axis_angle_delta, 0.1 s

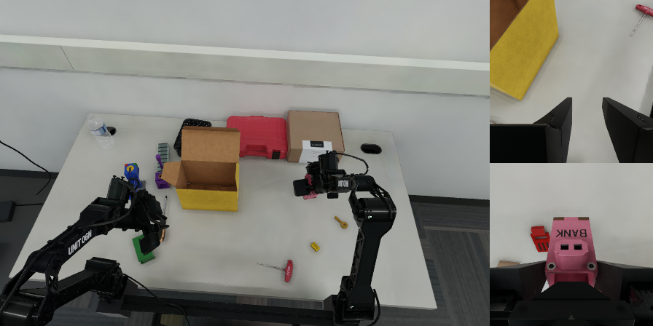R 444 -271 130, 45 12 -88, -26 97 0, 52. L 199 229 237, 29 -57 -77, -89 -45 0, 24. Camera -138 -41 1136, 55 3 -84, 9 -100 2

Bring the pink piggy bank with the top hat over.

right position: -0.9 1.6 0.7; rotation: 0.01 -0.11 0.99 3.4; gripper: 1.0
left position: 0.0 0.0 0.0; rotation: 0.21 -0.94 -0.27 0.1; gripper: 2.5
